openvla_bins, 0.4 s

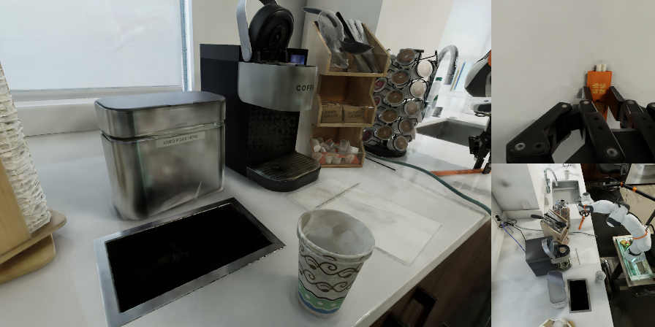R 739 15 787, -4 91 42, 19 42 -89, 25. Camera 319, 5 -91 -41

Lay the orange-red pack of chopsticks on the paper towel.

100 120 125 127 151 134 0
